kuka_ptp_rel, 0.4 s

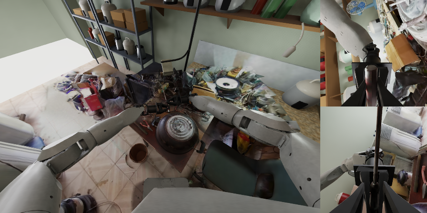R joints -57 -29 85 55 -95 -40 70, 632 6 255, -17 98 3, 34 9 -94, 28. L joints 41 40 -70 -78 -73 -32 -37, 589 4 238, 13 -99 -5, 32 9 -94, 15. Torso joints -128. Base. Head 0 54. Camera 159 62 837, 59 0 -80, 0 -100 -1

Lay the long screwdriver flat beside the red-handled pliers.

R: PTP_REL {A1 -0.19, A2 0.00, A3 0.20, A4 -0.28, A5 0.25, A6 -0.09, A7 0.94}
R: GRIP(30.4)
L: PTP_REL {A1 0.00, A2 0.05, A3 -0.02, A4 0.02, A5 0.00, A6 0.00, A7 0.00}
L: GRIP(0.0)
